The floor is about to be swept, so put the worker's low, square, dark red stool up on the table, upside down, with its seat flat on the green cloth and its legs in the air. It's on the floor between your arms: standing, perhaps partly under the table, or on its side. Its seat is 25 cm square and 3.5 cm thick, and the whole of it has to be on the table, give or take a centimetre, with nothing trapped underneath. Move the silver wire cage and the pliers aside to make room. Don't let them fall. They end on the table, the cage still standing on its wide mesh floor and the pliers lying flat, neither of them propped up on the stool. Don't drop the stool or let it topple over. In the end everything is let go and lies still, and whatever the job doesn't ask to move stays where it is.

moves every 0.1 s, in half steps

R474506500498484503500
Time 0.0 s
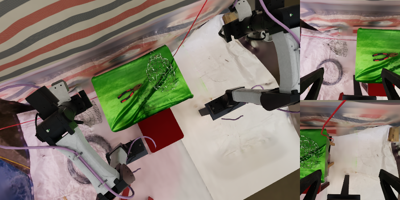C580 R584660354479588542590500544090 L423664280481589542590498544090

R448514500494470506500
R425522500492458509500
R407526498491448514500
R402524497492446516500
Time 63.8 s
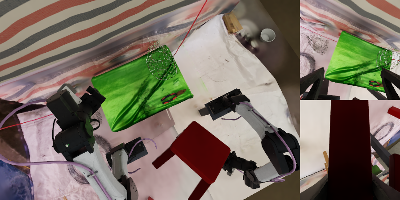C580 R594752210432572516435452441045 L441656281487580558570465563089

R460346477461482558490 L541494495518494464500
R457344478458482559490 L545496496517494461500
R456350487464482557490 L540500497515496465500
R453346489461482558490 L542496498516496463500
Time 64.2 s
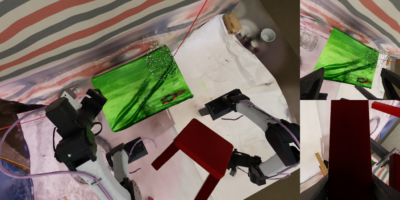C580 R592741213424565506442437449045 L445653280495575566562450561089

R450344490460484560490 L542494498518496464500
R450348492463484559490 L539494499517496466500
R445346494460486560490 L538492500518498464500
R441346500463486559490 L536488504520498465500
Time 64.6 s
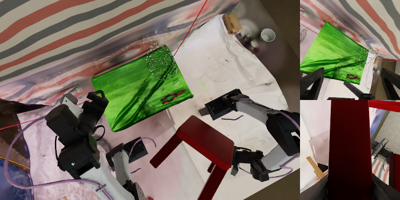C580 R588730216418557498449424459045 L450651278503570572551437559089

R436346507464488560490 L535488505520498465500
R430348510464492560490 L536486504520500465500
R426352512465498559490 L533484504520500465500
R422354519467500560490 L533484504520498465500
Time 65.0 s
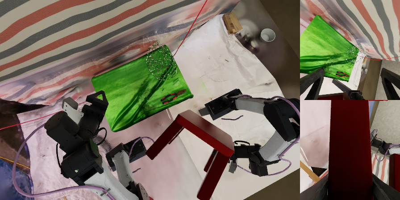C580 R580720222412548494455415473045 L453648277510562578540426554089

R441372507475496555490 L527490505515502472500
R440376512480500554490 L519494507510502480500
R437378517483504553490 L512498507506504487500
R429374531483508553490 L508502510504504490500
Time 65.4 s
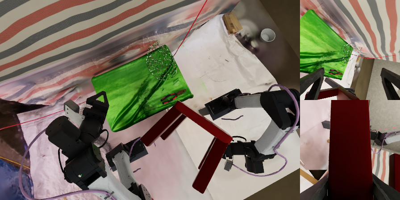C580 R572714227409542496459410486045 L456646276513557581534421550089

R439382525488504552490 L506504509503504492500
R440384528491508551490 L506504509503504492500
R436386530494512551490 L505506508502504494500
R427384541492518550490 L505506508503504495500
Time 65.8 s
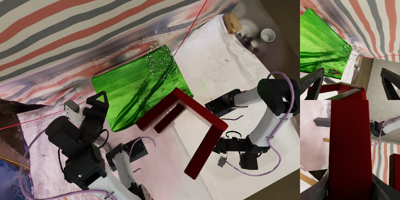C580 R564709233408539501461408497045 L456646277513557581533420550089

R420380549491526548490 L505506508503504495500
R419376546491528548490 L505506508502504494500
R428382539494526546490 L505504508503504495500
R428382539494528546490 L505504508503504495500
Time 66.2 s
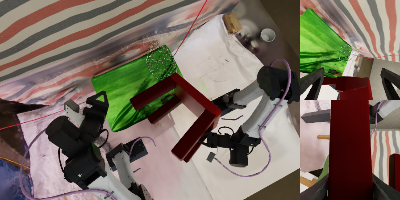C580 R553704240408537511464407511045 L456646277513557581533420550089

R423378539493530545490 L505504508503504495500
R427378537492532542490 L506504506502504494500
R426374534489530543490 L506506506502504494500
R427370529487530544490 L504504505
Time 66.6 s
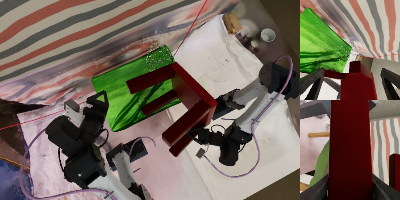C580 R541698246408532520472406521045 L456646277514556582533420549089

R423362525482528543490 L502504504
R444374517485524538490 L502504504
R444368510484520540490 L502504504
R439362506482518540490 L502504504
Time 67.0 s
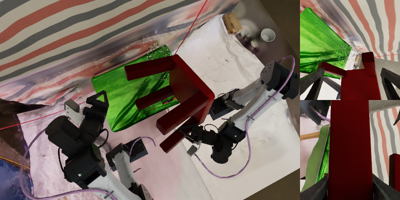C580 R532692249407527527481406528045 L456646277515556582533419549089

R428356509479520541490 L502504504
R441368507481518538490 L502504504
R443368504483514539490 L502504504
R443368504483512539490 L502504504
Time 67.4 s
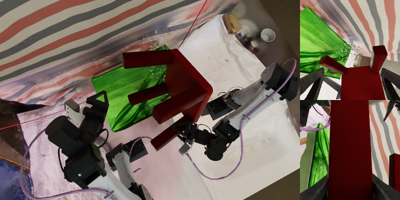C580 R523685252408521533492407536045 L456646277515556582533419549089

R432358507480512542490 L502504504
R450366504483510539490 L501504503
R469378500485508535490
R467374503485508538490
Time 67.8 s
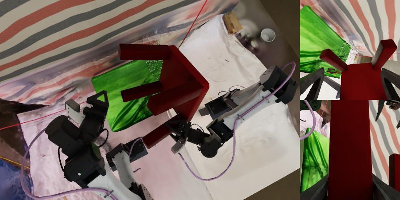C580 R516679254408516536500408540045 L456647277516555582532419549089

R452362508485508543490
R442350513484510547490
R459358509485508543490
R476366501487504539490
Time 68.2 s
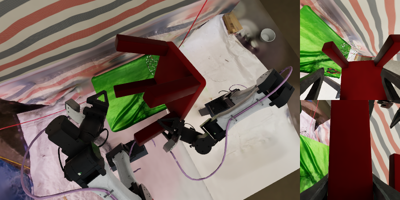C580 R508674256409510540509410543045 L456647277516555582532419549089

R479368503489502540490
R473368505488502542490
R471368505488502542490
R475368506488502542490
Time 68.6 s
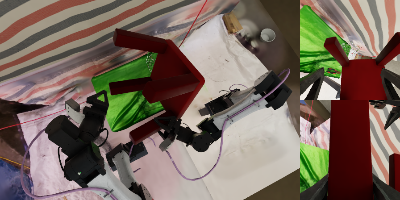C580 R503670258409505542515412544045 L456647277516555582532419549089

R485368502490500541490
R488372500492500540490
R491376499493500538490
R492378497492498535490
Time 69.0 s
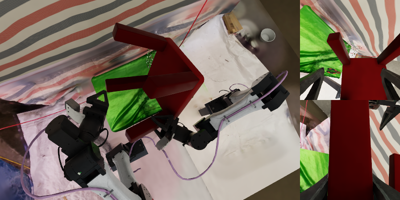C580 R501667259410501543520413545045 L456647277516555582532419549089

R494378498492498535490
R494378498492498535490
R496384495492498535490
R500390493494496532490
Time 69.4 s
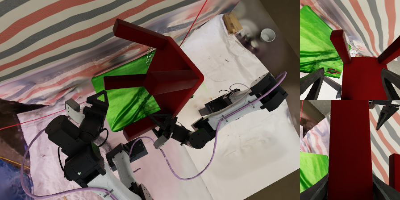C580 R499665260411499545524414546045 L456647277516555582532419549089

R504392490495496530490
R505392492495496530490
R505392492495496530490
R505394492495496530490
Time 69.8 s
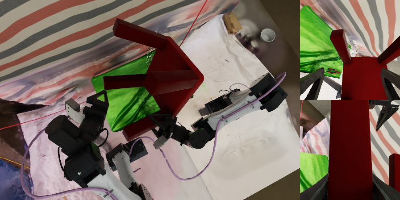C580 R499665260411499545524414546045 L456647277516555582532419549089

R505394492495494530490
R505394492495494530490
R507394493496496528490
R507396493496496528490 L501522513502498497500
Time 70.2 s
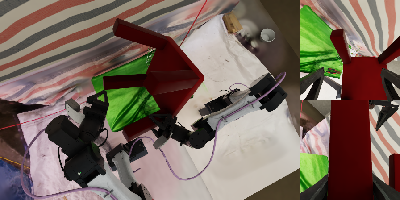C580 R499665260411499545524414546045 L456647278516555582532419549089

R507396493496496528490 L501544524503496495500
R507396493496496528490 L501556536504494493500
R507396493495494530490 L499546547508490495500
R507396493495494530490 L494534555510488499500
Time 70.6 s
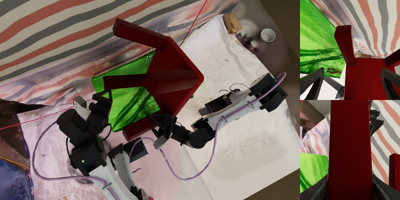C580 R499665260411499545524414546045 L458659282521556580528418550089

R507396493495496530490 L492530561510486499500
R508396491496496528490 L490524567511486502500
R506398490496496528490 L491522570511486502500
R508398491496496528490 L489520569508488503500
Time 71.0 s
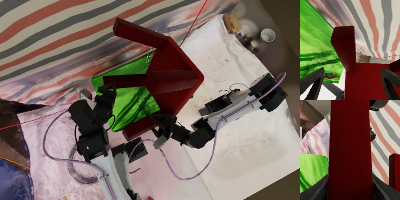C580 R499665260411498545525415546045 L460666291521555581527417549089

R507398493496496528490 L488516564508488503500
R507398493496496528490 L489508555508488503500
R507398493496496528490 L491500537508488503500
R508398491495494527490 L492494528508490503500
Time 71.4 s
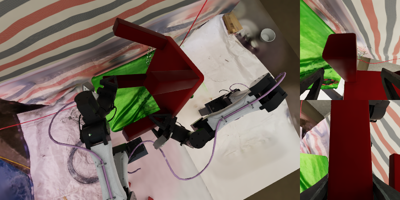C580 R499665260411498545525415546045 L460670299519554582526417549089

R508398491495494527490 L493498526505490503500
R508398491495494527490 L494504525503492502500
R508398491495494527490 L495508523502494501500
R508398491495494527490 L494506520502492501500
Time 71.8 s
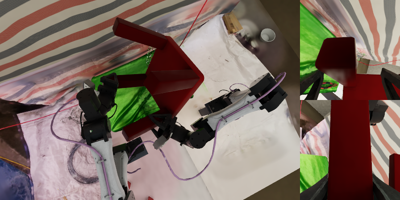C580 R498663260411498545525415546045 L460672302518554582526417548089

R509404494496496526490 L496504521502494501500
R510416499497496524490 L499504521502494501500
R511436502497498519490 L497502517502494501500
R509452501498498515490 L495500511502494501500
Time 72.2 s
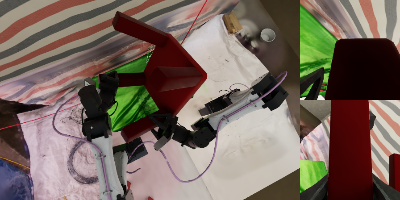C580 R498657260411493544530417547045 L460673304518553582527416548089

R509460501499498513490 L494498506502494501500
R507460500500498512490 L495498504502494501500
R509460501500498512490 L495498504500494500500
R507462500500498512490 L495498504500494500500
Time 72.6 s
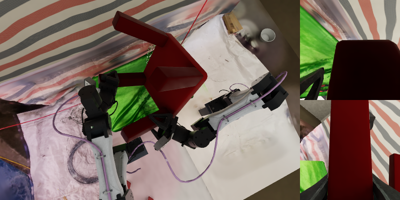C580 R498657260411493544530417547045 L460673304518553583527416548089

R507462500500498512490 L495498504500494500500
R507462500500498512490 L495498504502494501500
R507462500500498512490 L496496502502494501500
R507462500497498512490 L496498502500494500500
R507462500497498512490 L496496502500494500500
R507464500497498512490 L496496502500494500500
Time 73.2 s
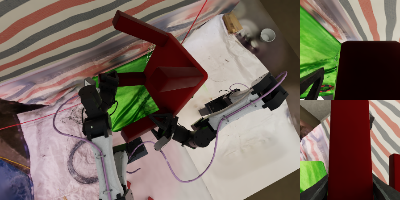C580 R498656260411492544530417547045 L460673304518553583526416548089

R507466500498498511490 L496496502
R507466500498498511490 L496496502
R507468500498498511490 L496496502
R507468500498498511490 L496496502
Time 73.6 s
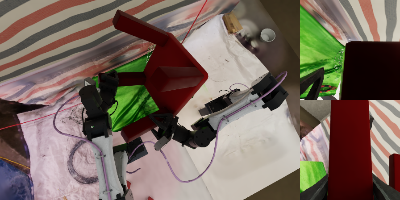C580 R498656260411492544531417547045 L460673305517553583526416549089

R507468500498498511490 L496496502
R507470500496498510490 L497496501
R507470500496498510490 L499494502
R507472500497498508490 L502494501
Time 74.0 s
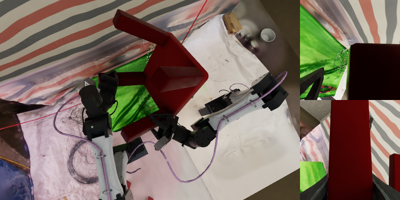C580 R498656260411492544531417547045 L459673305516554583525417549089

R507472500497498508490 L502494501
R507472500497498508490 L502494501
R506472499497498508490 L500494500
R506472499497498508490 L500494500
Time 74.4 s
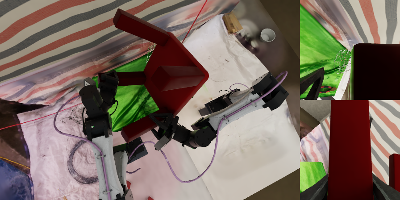C580 R498655260411491544532418547045 L459673305516554583525417549089

R506476499497498508490 L502494501
R504480498498498506490 L502494501
R504480498498498506490 L500494500
R504480498498498506490 L500494500
R504480498498498506490 L500480500502500504500
R504482498498498506490 L500466500502502508500
R504482498498498506490 L500450500501502510500
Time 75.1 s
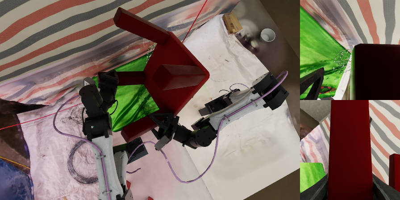C580 R499654260411490545533418547045 L459671305515553584526416548089

R504486498 L498446499500502512500
R502490497 L499468494496502510500
R502492497 L499492490494502506500
R502494497 L501506491493502503500
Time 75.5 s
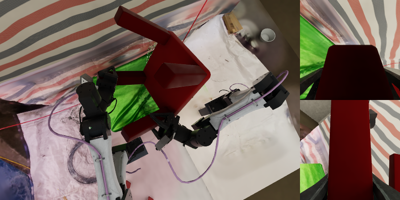C580 R499653260411490545533419548045 L459665306513552584528417547089

R502494497 L502506494495502504500
R500494496 L500502496
R500496496 L502502494
R500496496 L502502494
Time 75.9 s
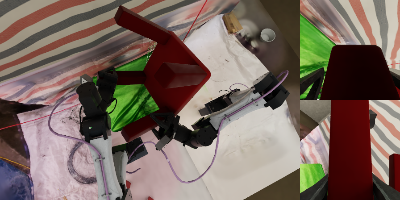C580 R499653260411489545534419548045 L459665305513553584528417548089

R500496496 L502500494
R500496496 L503500495
R500496496 L503500495
R500496496 L503500495
R500498496 L502500494
R500498496 L502500494
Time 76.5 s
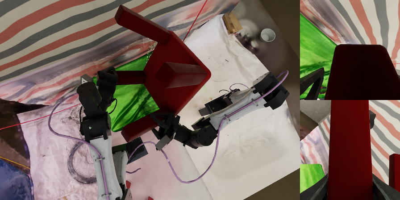C580 R499652260411489545534419548045 L459665305513553584529417548089

R500498496 L502500497
R500500496
R500500496 L501498498
L501498498
L501498498
L502498497
L502498497
L501496498
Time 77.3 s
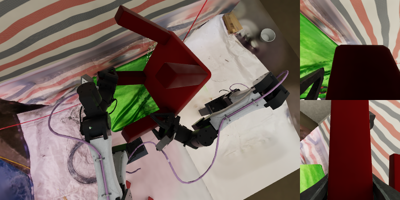C580 R499652260411489544534419548045 L459666305513554583529418549089

L501496498
L501496498
L501496498
L501496498
L501496498
L501494498500502500460
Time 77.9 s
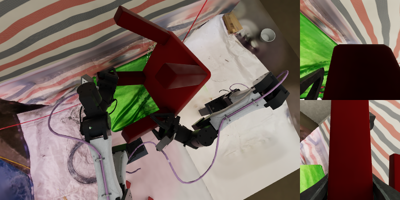C580 R499652260411489544534419548045 L459666305513554583530418549079

L500496500500502500460
L500496500500500500460
L498502499500500500460
L498506499498500499460
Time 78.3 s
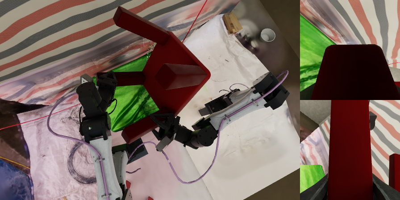C580 R499652259411489543534419548045 L459664305513553584530418548045

L498506499498500499460
L498506499498500499460
L498506499
L498506499
L501506498
L501506498
L501506498
L501506498
L503506499
L503506499
L501506498
L501506498
L503506499
L503506499
L501506498
L501506498
L501506498
L503506499
L503506499
L503506499
L501506498
L501506498
L501506498
L503506499
L503506499
L503506499
L501506498
R501510506494502501540 L506492502503502495490
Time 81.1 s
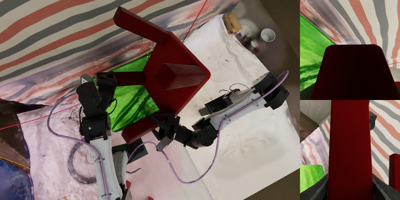C580 R499652259411489543533419548048 L459665305513554583531418548045

R502518508490504501540 L510480504507502493490
R502526508483506501538 L513472506511504490490
R498538503481504500507 L517454511518502483490
R496538502481504500500 L521440516523502482490
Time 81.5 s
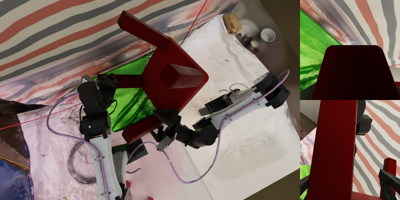C580 R500650260411487544534418546089 L458668304512558580534422552045

R495538504482504498500 L523434517527502479490
R495538504482504498500 L524428518528504478490
R495538504482504498500 L524422518530502474490
R496538502484504499500 L528416520533504474490
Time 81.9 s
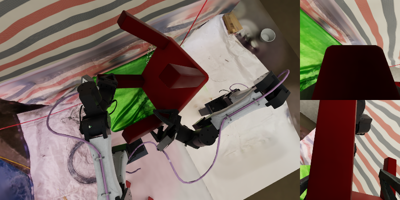C580 R500650260411487544535419547089 L458668304512558580533422552045

R496538502484504499500 L529412521534504472490
R494538501484502499500 L529412521533504474490
R493538500485502498500 L530414519533504474490
R494540498485500498500 L530414519533506474490
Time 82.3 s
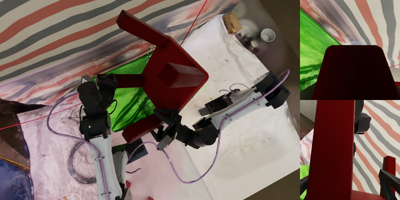C580 R500650261412487545536419547089 L458668304511558581532421552045

R494540498485500498500 L528414520533504474490
R494540498485500498500 L528414520533504474490
R492542497486502496500 L530414519533506474490
R491542499486502496500 L528414520534506476490
R492540497488500497500 L529414518534506476490
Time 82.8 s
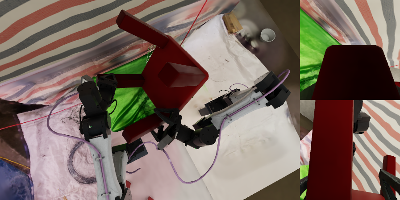C580 R500650261412487546536420548089 L458668304511558581532421552045

R490540496488500497500 L530414519534506476490
R490540496489500495500 L530414519534506476490
R490540496489500495500 L529414518534506476490
R490540496489500495500 L528414520534506476490
R490540496489500495500 L528414520534506476490
R490540496489500495500 L529414518534506476490
R492538495490500496500 L529414518534506476490
